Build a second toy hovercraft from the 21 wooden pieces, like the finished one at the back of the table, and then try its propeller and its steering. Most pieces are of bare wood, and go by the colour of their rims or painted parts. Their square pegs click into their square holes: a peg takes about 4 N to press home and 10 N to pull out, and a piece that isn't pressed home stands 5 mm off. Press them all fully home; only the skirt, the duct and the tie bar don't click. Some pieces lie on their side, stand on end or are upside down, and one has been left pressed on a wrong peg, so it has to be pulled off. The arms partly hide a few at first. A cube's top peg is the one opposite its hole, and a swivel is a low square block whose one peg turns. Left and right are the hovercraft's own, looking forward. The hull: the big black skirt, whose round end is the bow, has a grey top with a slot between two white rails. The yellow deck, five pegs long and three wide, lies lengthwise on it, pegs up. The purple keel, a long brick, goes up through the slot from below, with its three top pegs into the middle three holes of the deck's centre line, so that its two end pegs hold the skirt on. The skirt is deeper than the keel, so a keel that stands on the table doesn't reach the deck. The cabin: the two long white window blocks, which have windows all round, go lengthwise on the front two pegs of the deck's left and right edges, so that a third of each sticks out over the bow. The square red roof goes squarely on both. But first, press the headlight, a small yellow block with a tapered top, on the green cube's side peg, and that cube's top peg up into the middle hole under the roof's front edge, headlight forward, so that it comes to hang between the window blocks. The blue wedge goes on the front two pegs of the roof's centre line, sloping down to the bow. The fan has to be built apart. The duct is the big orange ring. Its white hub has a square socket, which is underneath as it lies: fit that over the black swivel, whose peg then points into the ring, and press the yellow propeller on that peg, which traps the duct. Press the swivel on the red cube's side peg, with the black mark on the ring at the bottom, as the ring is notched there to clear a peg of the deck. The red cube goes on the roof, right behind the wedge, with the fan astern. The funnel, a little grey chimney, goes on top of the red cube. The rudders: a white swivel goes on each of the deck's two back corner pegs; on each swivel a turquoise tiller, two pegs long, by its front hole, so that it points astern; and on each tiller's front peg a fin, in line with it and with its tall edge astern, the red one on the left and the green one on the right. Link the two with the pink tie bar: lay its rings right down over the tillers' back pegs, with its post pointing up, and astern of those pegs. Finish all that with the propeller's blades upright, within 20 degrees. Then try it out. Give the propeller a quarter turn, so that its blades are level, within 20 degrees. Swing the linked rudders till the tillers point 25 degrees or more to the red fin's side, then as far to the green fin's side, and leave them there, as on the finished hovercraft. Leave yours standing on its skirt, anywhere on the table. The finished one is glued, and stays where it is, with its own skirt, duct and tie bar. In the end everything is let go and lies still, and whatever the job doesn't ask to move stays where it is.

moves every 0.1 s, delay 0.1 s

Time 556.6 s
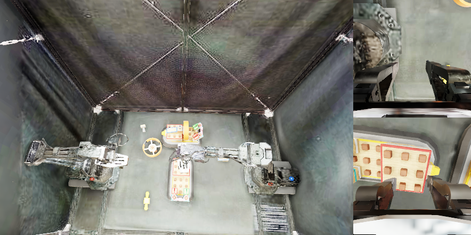C564 R509771314501600499486501599052 L423759305501600500400501503045

R517500509500480501500
R517501508500479501500
R517502508500479501500
R517502508500479500500
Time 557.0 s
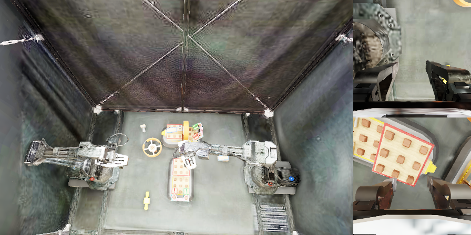C564 R513772317500600499460501592052 L423759305501600500400501503045

R517502507500479500500
R517502507500479501500
R518504507500479501500
R519503506500479501500
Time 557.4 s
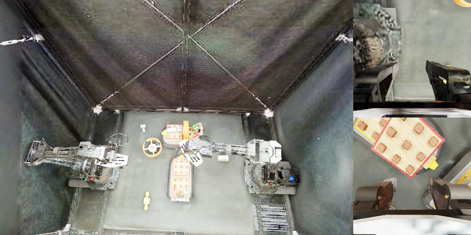C564 R518773320500600499436501577052 L423759305501600500400501503045

R519504506500479500500
R519504506500479500500
R519504505500479500500
R519504506500479500500
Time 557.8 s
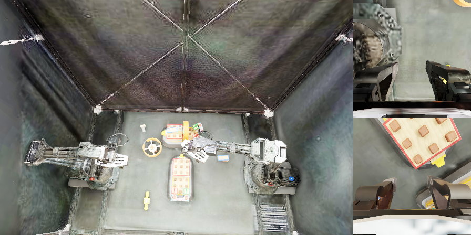C564 R524774322500600499418501557052 L423759305501600500400501503045

R519505506500479500500
R520506505500479500500
R520505505500479501500
R520505505500479500500
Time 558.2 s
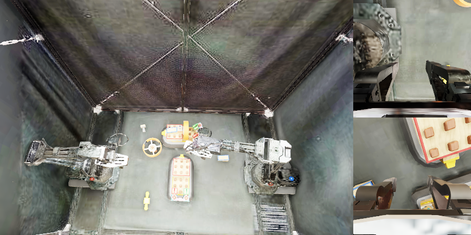C564 R530775324500600499405500532052 L423759305501600500400501503045

R520506505500480500500
R520506504500479500500
R520506503500479501500
R521507504500479500500
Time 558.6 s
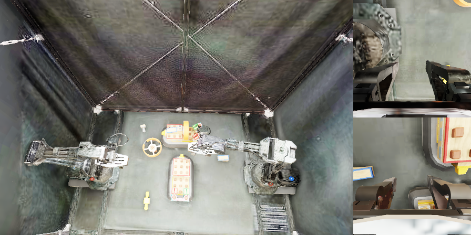C564 R536777326500600499400500504052 L423759305501600500400501503045

R521507503500479500500
R521508502500479500500
R520507502500479500500
R521508502500479500500
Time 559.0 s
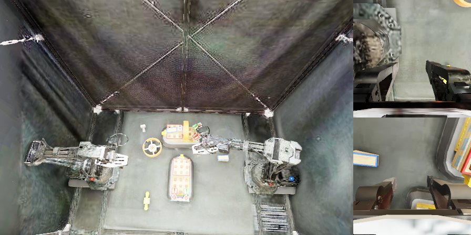C564 R542779327500600499403500477052 L423759305501600500400501503045

R521508501500479500500
R521508502500479500500
R521509501500479500500
R521508501500479500500
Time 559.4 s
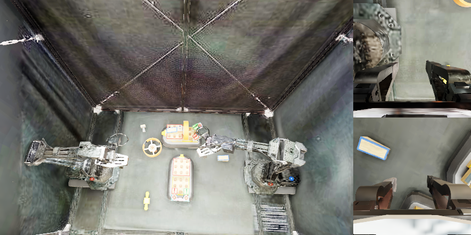C564 R548780328500600499413499451052 L423759305501600500400501503045

R521509501501479501500
R522510500500479500500
R521510499500479500500
R521510499500479500500
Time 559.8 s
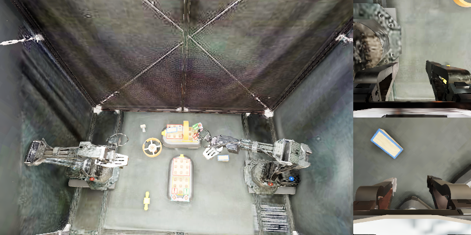C564 R554783329500600499430499429052 L423759305501600500400501503045

R521510499500479500500
R522510499500479499500
R522511498500480499500
R522511497500479499500
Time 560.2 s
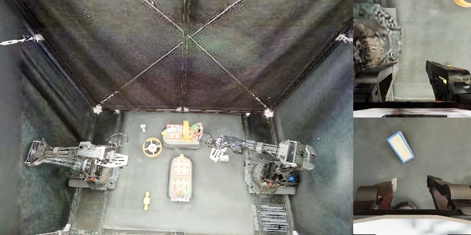C564 R560785329500600500452499412052 L423759305501600500400501503045

R521511497499479500500
R521511497499479500500
R522512497499480500500
R521512495500481499500
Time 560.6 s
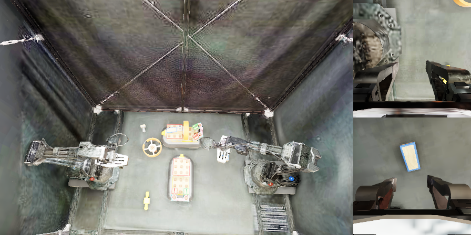C564 R566787329499600500478500402052 L423759305501600500400501503045

R515510496500488499500
R510512496499493499500
R507515497499496499500
R507516497
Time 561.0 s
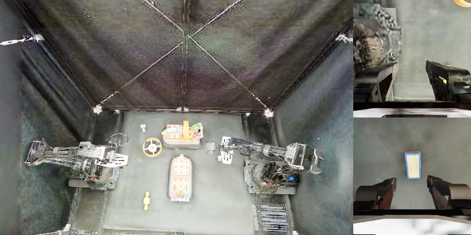C564 R569789329499600500491500400052 L423759305501600500400501503045

R506516497499498498500
R507515497498498498500
R507515497498498498500
R507515497499498498500
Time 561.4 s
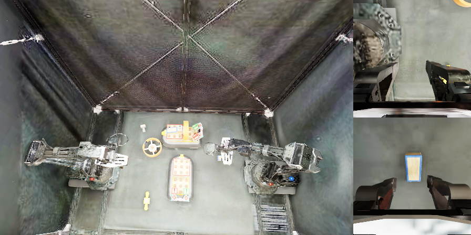C564 R570792329499600500494500400052 L423759305501600500400501503045

R506513497
R505509497
R505507496
R505507496
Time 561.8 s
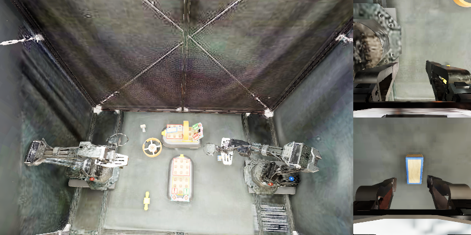C564 R570794329499600501495501400052 L423759305501600500400501503045

R505507496
R505506496
R504505497
R502503498
R501502499
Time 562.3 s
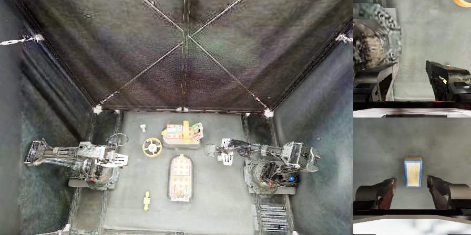C564 R571795328500600500495500400052 L423759305501600500400501503045

hold
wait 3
R500503499
R500505499499499501500
R500507500
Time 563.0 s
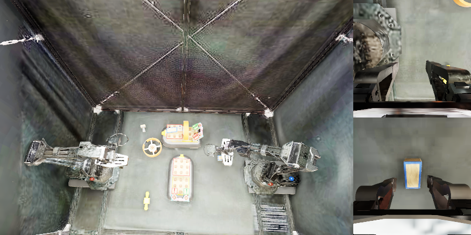C564 R571796328500600499495499400052 L423759305501600500400501503045

R500507501
R501508501
R501508501
R501508501
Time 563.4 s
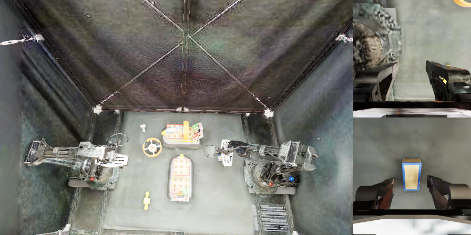C564 R571799328500600499496499400052 L423759305501600500400501503045

R501508502
R501508501
R500508502
R500505502
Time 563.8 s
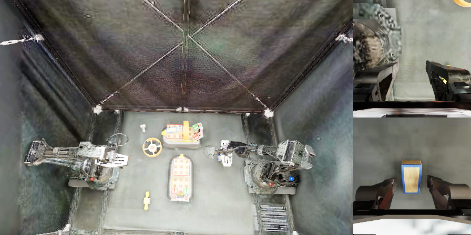C564 R571802328500600499496499400052 L423759305501600500400501503045

R500502502
hold
hold
hold
hold
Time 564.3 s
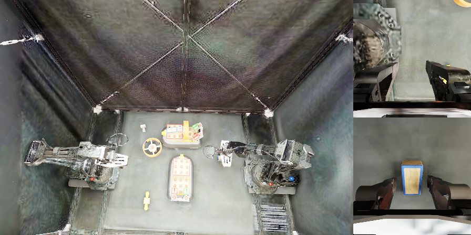C564 R571802328500600499496499400052 L423759305501600500400501503045

R501500500500500500460
R501500500500500500460
R501500500500500500460
R500500500500500500470
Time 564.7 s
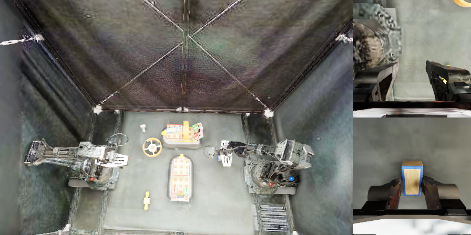C564 R571803328500600499496499400030 L423759305501600500400501503045

R499500500500500500470
R499500500500500500470
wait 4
R500481500
R500461500
R486452504501508501490
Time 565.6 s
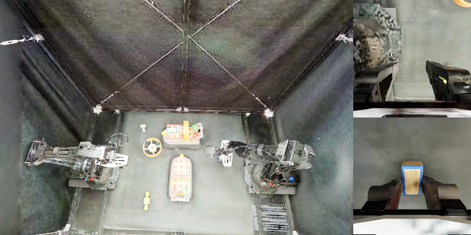C564 R572798328501600498496498400030 L423759305501600500400501503045

R473453507502515501490
R465464507502519501490
R461471505501519502490
R460478503501520501490
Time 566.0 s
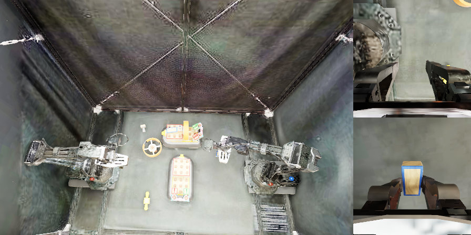C564 R564785330501600499473499404030 L423759305501600500400501503045

R459480502501521501490
R459482501501520501490
R459482500501520502490
R459482498501520502490
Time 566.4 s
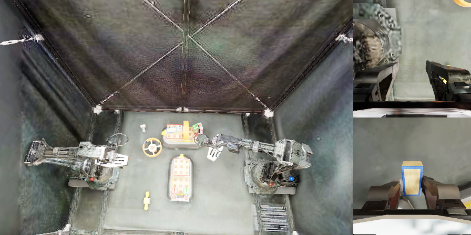C564 R551781330501600499448499415030 L423759305501600500400501503045

R460482497501521502490
R460482495501521502490
R460482494501521502490
R461483493501520501490
